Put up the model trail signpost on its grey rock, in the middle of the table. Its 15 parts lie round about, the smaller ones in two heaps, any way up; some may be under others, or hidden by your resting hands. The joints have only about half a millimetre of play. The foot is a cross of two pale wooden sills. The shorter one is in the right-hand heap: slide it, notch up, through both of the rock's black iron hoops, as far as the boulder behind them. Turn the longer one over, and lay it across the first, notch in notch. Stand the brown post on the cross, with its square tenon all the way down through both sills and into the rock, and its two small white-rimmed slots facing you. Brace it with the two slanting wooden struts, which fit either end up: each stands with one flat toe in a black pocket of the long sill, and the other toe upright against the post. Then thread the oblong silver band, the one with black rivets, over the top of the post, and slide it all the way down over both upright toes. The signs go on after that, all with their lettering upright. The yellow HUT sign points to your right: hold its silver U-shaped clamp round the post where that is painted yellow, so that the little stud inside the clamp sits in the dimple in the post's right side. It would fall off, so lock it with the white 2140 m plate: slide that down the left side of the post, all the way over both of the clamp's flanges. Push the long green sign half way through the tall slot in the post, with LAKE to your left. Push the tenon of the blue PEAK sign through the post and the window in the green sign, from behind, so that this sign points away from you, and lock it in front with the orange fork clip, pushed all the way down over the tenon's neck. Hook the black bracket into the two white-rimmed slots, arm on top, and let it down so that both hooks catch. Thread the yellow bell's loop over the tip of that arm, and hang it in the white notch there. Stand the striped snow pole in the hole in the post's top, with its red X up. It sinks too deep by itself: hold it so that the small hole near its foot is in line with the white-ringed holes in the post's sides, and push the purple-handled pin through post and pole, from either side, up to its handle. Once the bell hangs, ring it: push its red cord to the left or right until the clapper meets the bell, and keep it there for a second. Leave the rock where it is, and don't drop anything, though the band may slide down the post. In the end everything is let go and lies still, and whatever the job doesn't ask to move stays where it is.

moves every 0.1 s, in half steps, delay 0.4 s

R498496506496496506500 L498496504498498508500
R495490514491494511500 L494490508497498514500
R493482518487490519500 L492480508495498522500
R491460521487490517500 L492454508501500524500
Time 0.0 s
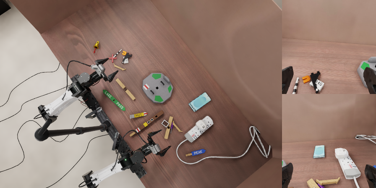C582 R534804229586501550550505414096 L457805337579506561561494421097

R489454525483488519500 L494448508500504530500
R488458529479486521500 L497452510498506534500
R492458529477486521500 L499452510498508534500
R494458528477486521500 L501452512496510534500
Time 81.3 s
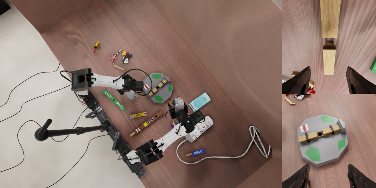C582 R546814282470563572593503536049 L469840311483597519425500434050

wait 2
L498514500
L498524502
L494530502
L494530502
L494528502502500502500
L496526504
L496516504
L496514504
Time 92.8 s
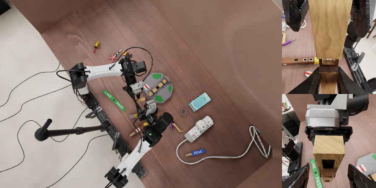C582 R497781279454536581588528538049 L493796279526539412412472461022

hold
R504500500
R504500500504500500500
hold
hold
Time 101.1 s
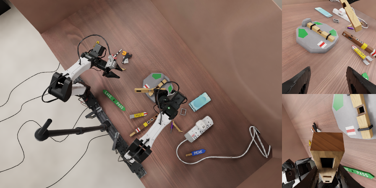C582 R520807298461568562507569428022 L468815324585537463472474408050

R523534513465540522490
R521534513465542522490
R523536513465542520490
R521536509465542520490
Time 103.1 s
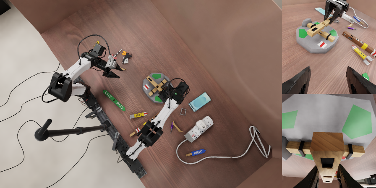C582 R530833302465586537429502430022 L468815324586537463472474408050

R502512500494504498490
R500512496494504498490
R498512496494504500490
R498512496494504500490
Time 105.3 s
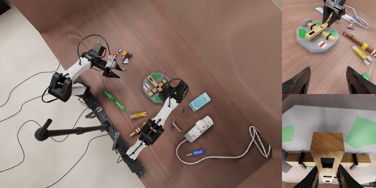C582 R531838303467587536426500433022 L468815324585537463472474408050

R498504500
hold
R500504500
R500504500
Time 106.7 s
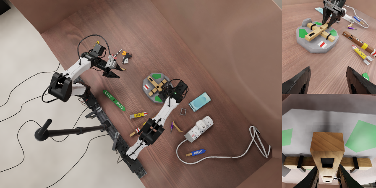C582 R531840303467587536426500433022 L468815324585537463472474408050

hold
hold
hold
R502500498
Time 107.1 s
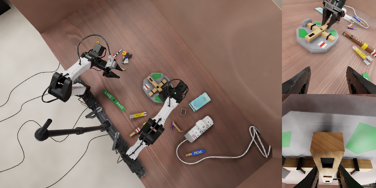C582 R531840303467587536426500433022 L468815324585537463472474408050

R504500498502502500490
R504502498
R504500496
R504494498
R504494500
R506492500
R506494500
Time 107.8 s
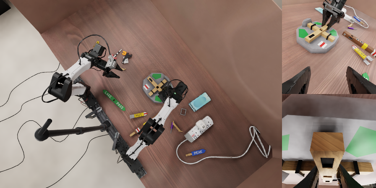C582 R531842303467587536426500433021 L468815324585537463472474408050

R504494500
R502496500
R502496500
R502496500
R502496502
hold
R502498500
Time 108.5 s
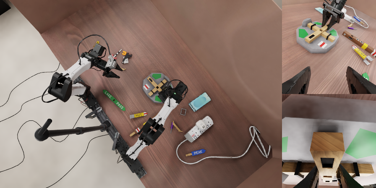C582 R531842303467587536426500433021 L468815324585537464472474408050

R500500500
R500502500
hold
hold
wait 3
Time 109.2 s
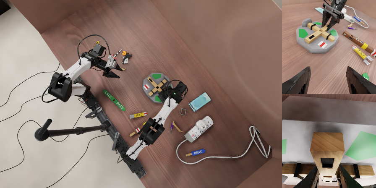C582 R531843303467587536426500433021 L468815324585537464472474408050

R502498500500500500525
R502498500500500500525
R502498500500500500516
hold
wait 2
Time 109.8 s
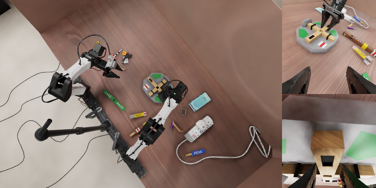C582 R531843303467587536426500433037 L468815324585537464472474408050

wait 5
R504498502
R504498502
R504498502
R504498504
R502500502
hold
hold
hold
R512470505506500496500
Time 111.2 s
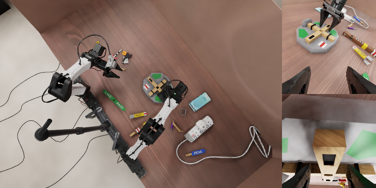C582 R531843303467587537426500433045 L468815324585537464472474408050

R527438511512502491500
R526436505512502491500
R520442495508500494500
R511440483504498496500
R515430481506496496500
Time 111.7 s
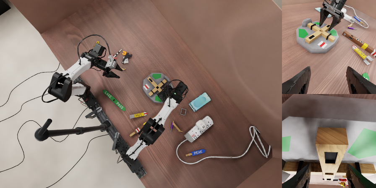C582 R532841304468587538426501433045 L468815324585537464472474408050

R504442466504486492500
R491456452501478488500
R479460445501466482507
R472464435501458478507
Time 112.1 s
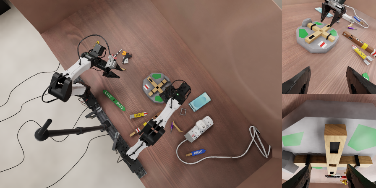C582 R534837301468587537424499435045 L468815324585537464472474408050

R463472440501450476500
R455476446501444476500
R453484449501442476500
R451488447501440476500
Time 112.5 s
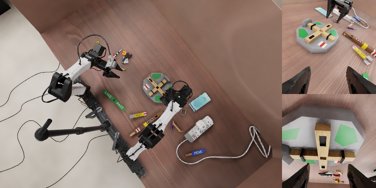C582 R533831295467588533431501428050 L468815324585537464472474408050

R449490447499440478500
R451490445499440480500
R455492444499442482500
R457494442499442482500
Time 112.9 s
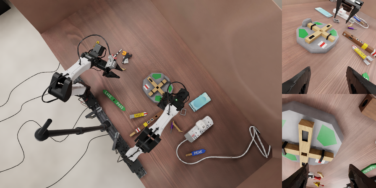C582 R529829286469592525449506414052 L468815324585537464472474408050

R457494442499440482500
R457494440497440484500
R457494440497438486500
R458496438497440486500
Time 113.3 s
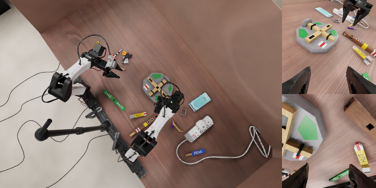C582 R523828278470594516474508404052 L468815324585537464472474408050

R460498438497438488500
R460498436495438488500
R462504436495438490500
R464508436494438492500
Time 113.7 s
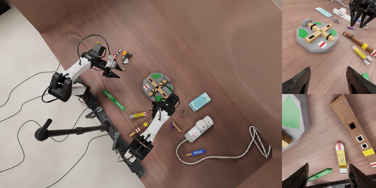C582 R517828270473596508500508400052 L468815324585537464472474408050

R471520440494442494500
R477530443492446494500
R484524461496460496500
R486526471496468498500
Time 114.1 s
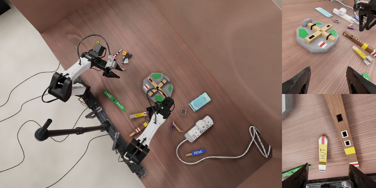C582 R512828261475597499527505404052 L468815324585537464472474408050

R489526479496474498500
R487530477494478500500
R487528481494482500500
R485528481494484502500
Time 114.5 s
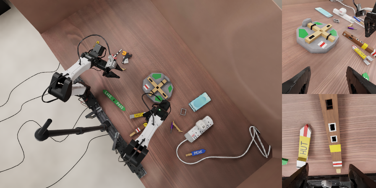C582 R509832253476597489546501411052 L468815324585537464472474408050

R485526483494486502500
R485526483494486500500
R485528483496486500500
R485528481498484498500
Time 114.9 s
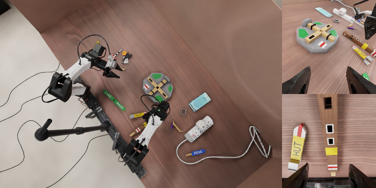C582 R509835251478597487552501415052 L468815324585537464472474408050

R485524483498486498500
R487516487498488498500
R489508491498490500500
R489506491500492500500
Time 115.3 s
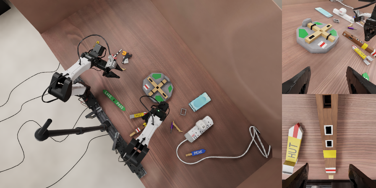C582 R509837250478597486555500417052 L468815324585537464472474408050

R489506491500492500500
R489506491498492500500
R492502494500494498500
R496500498
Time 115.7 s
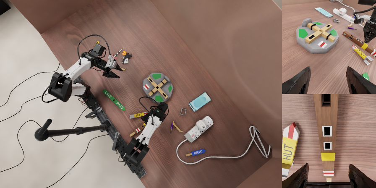C582 R508839249479597485557500418052 L468815324585537464472474408050

hold
hold
hold
hold
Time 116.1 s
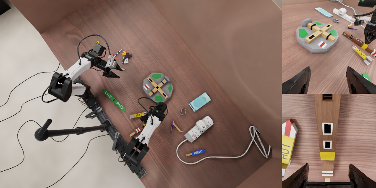C582 R507840248479596484559499420052 L468815324585537464472474408050

hold
R498506500
R498514500
R496518498
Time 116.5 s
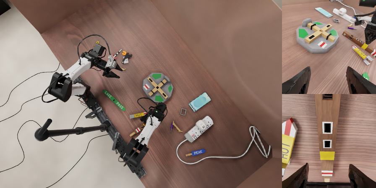C582 R507840248480597484560499420052 L468815324585537464472474408050

R496520498
R496520496
R496522496
R496522496
R494522496496502504500
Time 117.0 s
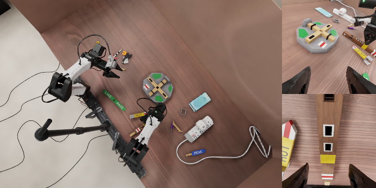C582 R507842248481597485560500420052 L468815324585537464472474408050

R494522494494502504500
R494524492494502506500
R494524494494502506500
R494524494494502504500
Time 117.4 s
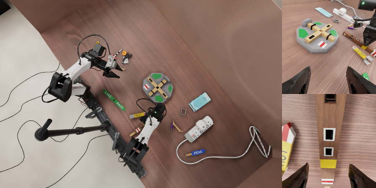C582 R507844249481597486560500420052 L468815324585537464472474408050

R494522494494502504500
R494520492494502506500
R494520492494504506500
R494518494494504504500
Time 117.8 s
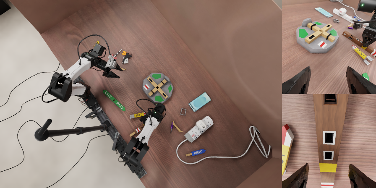C582 R507846248482597486560500420052 L468815324585537464472474408050

R494518494494502504500
R494516494494502504500
R494520494494504506500
R494522494494504506500
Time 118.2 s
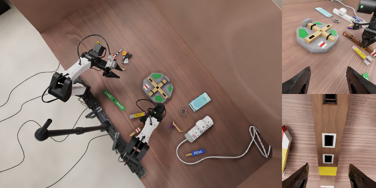C582 R506847248482597486561500420052 L468815324585537464472474408050

R492524494494504506500
R492522492494504504500
R494518492494504504500
R494514494494504504500
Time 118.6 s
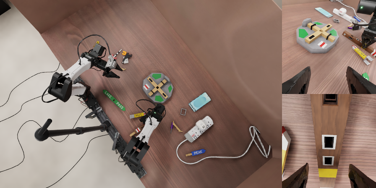C582 R506848248482597487561500420052 L468815324585537464472474408050

R494512496494502506500
R494512496494502506500
R494512496494504504500
R496508498
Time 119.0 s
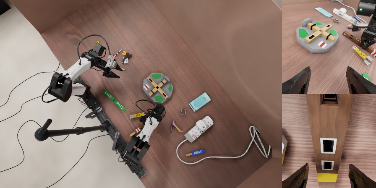C582 R506849248482597486561500420052 L468815324585537464472474408050

R498504500
hold
hold
hold
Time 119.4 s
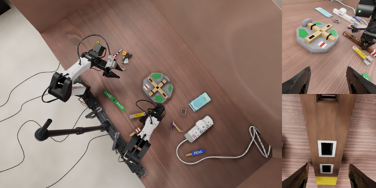C582 R506851247480597485561500420052 L468815324585537464472474408050

hold
hold
R500500502500500502461
R500500502500500502461
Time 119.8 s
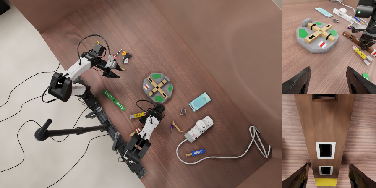C582 R506851247480597484560499420052 L468815324585537464472474408050

R502500504502500500481
R502498504502498500490
R502498502502500500490
R502498502502500500490
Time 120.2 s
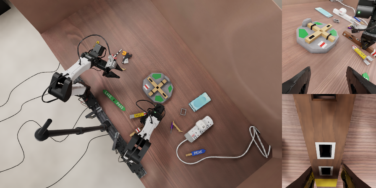C582 R505851247480597484559499420028 L468815324585537464472474408050

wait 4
R511478515508500496490
R520458529514500491490
R520446531513498489490
R513436519510498491490
R515436521511496485490
R522434533517494479490
R531438552525490473490
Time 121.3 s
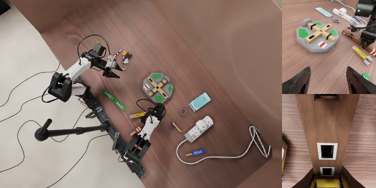C582 R507849249481597486559500419024 L468815324585537464472474408050

R537442560528490466490
R540446566530490464490
R540442568532490462490
R538432570534490460490
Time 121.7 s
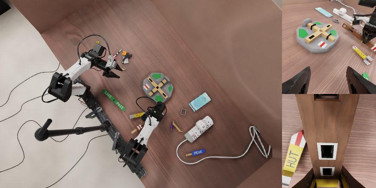C582 R509841254486599493561503420024 L468815324585537464472474408050

R536424570534492460490
R534414570534492460490
R534408568536494462490
R532400566538496462490
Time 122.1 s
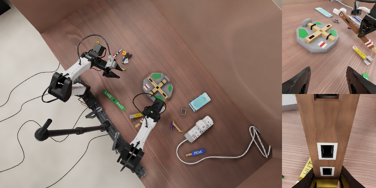C582 R513835264501600509565506424024 L468815324585537464472474408050

R530394564538496462490
R530396562536498460490
R531398560536500460490
R533424550530504458490
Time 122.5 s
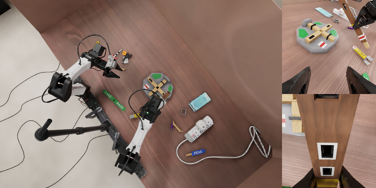C582 R517825276516595528570509429024 L468815324585537464472474408050

R534444540526506459490
R534452536524508459490
R536462530520510461490
R534454528520514461490
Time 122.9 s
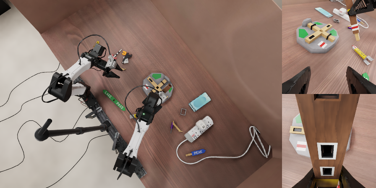C582 R521813288531583547573511432024 L468815324585537464472474408050

R532448526522516461490
R527446521522518463490
R525444515524520465490
R519468515520520467490
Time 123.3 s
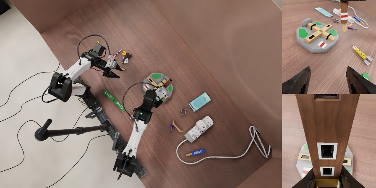C582 R526804298547565561574510433024 L468815324585537464472474408050

R511496515518522467490
R501546510503518476490
R496576502489514483490
R496578496485512489490
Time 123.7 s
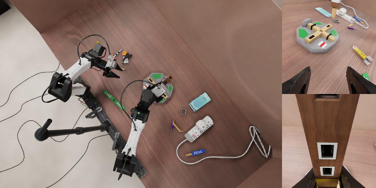C582 R529791305560540569572511431024 L468815324585537464472474408050

R500552494487510491490
R498540492492508492490
R500534492496506492490
R497538490494506494490
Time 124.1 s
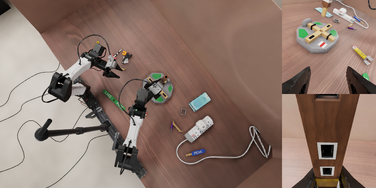C582 R529795310568528568569508428024 L468815324585537464472474408050

R497540490492506494490
R497530490492506496490
R497524490496506496490
R497524490496506496490
